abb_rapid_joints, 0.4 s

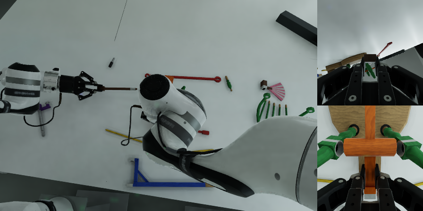R joints 37 11 12 -120 -15 135 65, 393 36 92, 13 -2 -99, -7 -100 1, 17. L joints 11 15 1 -132 -77 112 -14, 534 337 69, 27 -85 -45, 94 12 33, 22. Camera 140 8 756, 45 5 -89, 14 -99 1
T_ROB_R: MoveAbsJ [37.4,10.8,12.1,-120.5,-14.6,135.2,64.7], vmax, fine, tool0;
T_ROB_R: g_MoveTo 16.7;
T_ROB_L: MoveAbsJ [10.7,15.2,0.7,-131.8,-77.0,112.4,-13.8], vmax, fine, tool0;
T_ROB_L: g_MoveTo 21.9;

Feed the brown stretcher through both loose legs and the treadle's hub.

T_ROB_R: g_MoveTo 0.0;
T_ROB_L: MoveAbsJ [11.8,6.6,0.9,-141.4,-76.7,109.5,0.9], vmax, fine, tool0;
T_ROB_L: g_MoveTo 0.3;
